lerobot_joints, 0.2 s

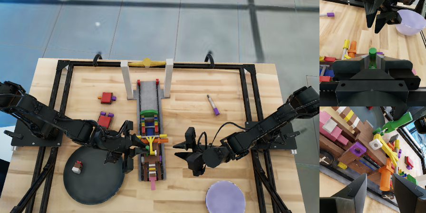R joints 28 84 36 14 34 -31, -92 -83 136, 17 87 -47, 71 23 67, 28. L joints -12 87 46 10 -16 162, -95 37 161, -1 -86 -51, -99 -7 15, 12. Camera -307 -1 1037, 40 -1 -92, 1 -100 2
{"right_j1.pos": 28.3, "right_j2.pos": 83.9, "right_j3.pos": 36.4, "right_j4.pos": 13.9, "right_j5.pos": 34.3, "right_j6.pos": -31.0, "right_grip.pos": 35, "left_j1.pos": -12.1, "left_j2.pos": 87.2, "left_j3.pos": 45.7, "left_j4.pos": 10.3, "left_j5.pos": -15.7, "left_j6.pos": 161.8, "left_grip.pos": 15}

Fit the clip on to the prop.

{"right_j1.pos": 28.3, "right_j2.pos": 83.9, "right_j3.pos": 36.5, "right_j4.pos": 14.0, "right_j5.pos": 34.3, "right_j6.pos": -31.0, "right_grip.pos": 36, "left_j1.pos": -12.3, "left_j2.pos": 87.5, "left_j3.pos": 44.7, "left_j4.pos": 13.0, "left_j5.pos": -16.3, "left_j6.pos": 162.3, "left_grip.pos": 0}
